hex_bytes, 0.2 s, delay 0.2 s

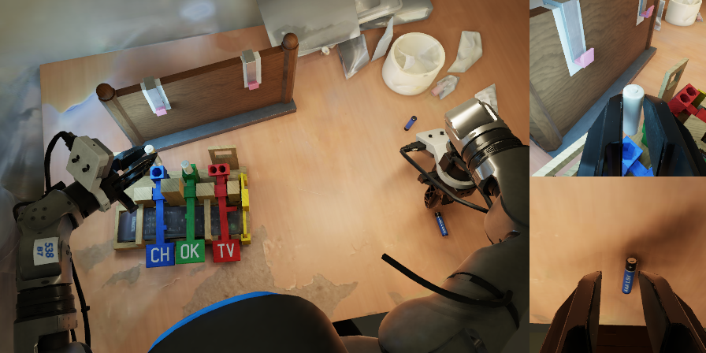R 294 651 191, 2 97 -23, 97 4 25, 25. L -179 557 240, 64 29 71, 75 -5 -65, 13. Camera 687, 0 94 34, 100 0 0

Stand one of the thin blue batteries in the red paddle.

7F78097FF8007FA807AE6800800800800800800FFF
